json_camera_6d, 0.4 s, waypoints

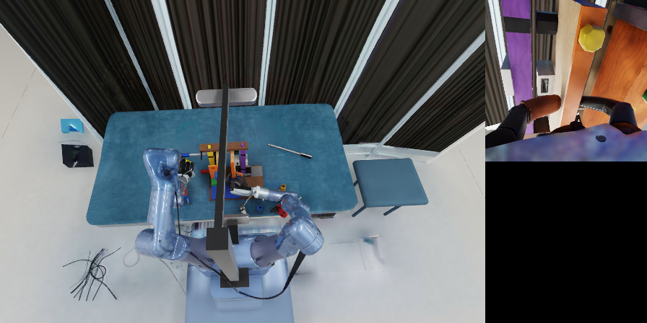R -43 54 1254, -28 -92 26, -96 29 0, 17, tips 4 104 103, -8 122 133, -13 79 74, -29 85 66, -47 88 59. L -294 -35 1192, -26 -97 4, -10 7 99, 18, tips -4 106 104, 14 126 134, 23 76 91, 36 82 75, 55 87 71. Camera 1265, -1 -48 -88
{"right": {"position": [-0.043, 0.054, 1.254], "rotation": [0.080, 0.245, 0.966, -0.956, 0.294, 0.005], "gripper": 0.017, "thumb": [0.004, 0.104, 0.103], "index": [-0.008, 0.122, 0.133], "middle": [-0.013, 0.079, 0.074], "ring": [-0.029, 0.085, 0.066], "little": [-0.047, 0.088, 0.059]}, "left": {"position": [-0.294, -0.035, 1.192], "rotation": [0.962, -0.250, 0.110, -0.097, 0.066, 0.993], "gripper": 0.018, "thumb": [-0.004, 0.106, 0.104], "index": [0.014, 0.126, 0.134], "middle": [0.023, 0.076, 0.091], "ring": [0.036, 0.082, 0.075], "little": [0.055, 0.087, 0.071]}}

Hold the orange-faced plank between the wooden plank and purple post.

{"right": {"position": [-0.043, 0.051, 1.251], "rotation": [0.069, 0.235, 0.970, -0.956, 0.294, -0.003], "gripper": 0.000, "thumb": [0.004, 0.104, 0.103], "index": [-0.008, 0.121, 0.133], "middle": [-0.013, 0.079, 0.074], "ring": [-0.029, 0.085, 0.066], "little": [-0.047, 0.088, 0.059]}, "left": {"position": [-0.291, -0.036, 1.192], "rotation": [0.962, -0.248, 0.112, -0.099, 0.065, 0.993], "gripper": 0.000, "thumb": [-0.004, 0.105, 0.105], "index": [0.014, 0.126, 0.134], "middle": [0.023, 0.076, 0.091], "ring": [0.036, 0.082, 0.076], "little": [0.055, 0.087, 0.071]}}
